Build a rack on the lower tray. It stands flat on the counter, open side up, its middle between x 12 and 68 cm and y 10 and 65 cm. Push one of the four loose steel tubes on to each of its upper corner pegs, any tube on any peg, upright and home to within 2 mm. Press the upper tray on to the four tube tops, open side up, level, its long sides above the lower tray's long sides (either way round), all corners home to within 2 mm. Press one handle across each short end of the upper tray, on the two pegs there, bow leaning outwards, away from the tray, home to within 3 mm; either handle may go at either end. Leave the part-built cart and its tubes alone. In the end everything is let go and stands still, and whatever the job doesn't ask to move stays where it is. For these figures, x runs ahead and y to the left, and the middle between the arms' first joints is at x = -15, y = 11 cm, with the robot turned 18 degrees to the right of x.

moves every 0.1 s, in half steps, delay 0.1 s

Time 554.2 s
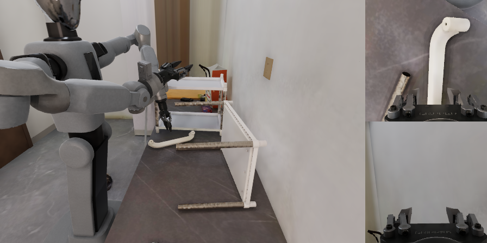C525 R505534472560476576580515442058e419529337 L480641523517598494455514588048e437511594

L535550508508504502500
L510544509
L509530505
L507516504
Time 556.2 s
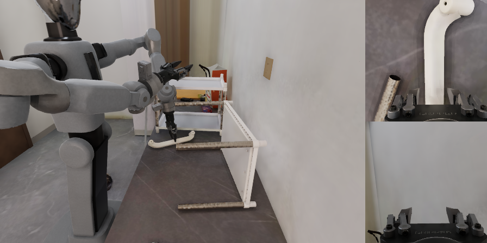C525 R505534472560476576580515442058e419529337 L486657524512599500458505591048e453516581

L504514501
L502508501
L502506501
L502510501
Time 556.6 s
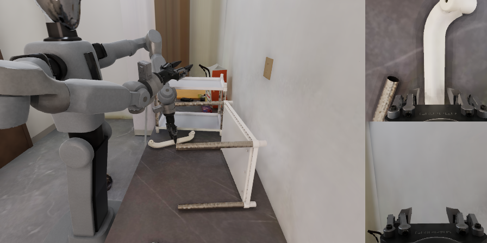C525 R505534472560476576580515442058e419529337 L487660524512599500458505591048e454517580

L502512501
L500510500
L500504500500500500460
L500502500500500500460
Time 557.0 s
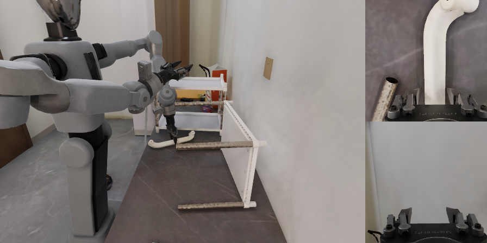C525 R505534472560476576580515442058e419529337 L487662524512599500458505591042e455518579

L502500501500500500464
L500500500500500500469
L500500500500500500469
L500500500500500500469
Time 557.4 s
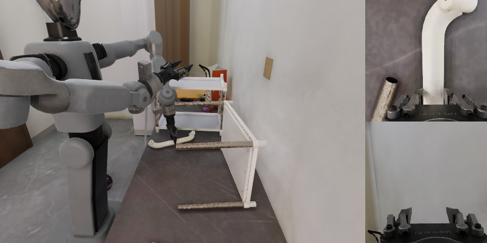C525 R505534472560476576580515442058e419529337 L487662524512599500458505590032e455518580

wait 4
L500482500
L500466500
L498442499
L496428499
L502410501497504495490
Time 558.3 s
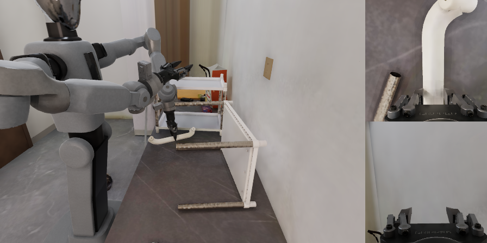C525 R505534472560476576580515442058e419529337 L487653524512599500458505590032e451514582

L506398502494510492490
L512392503492512490490
L517388505494512486490
L522386504494512484490
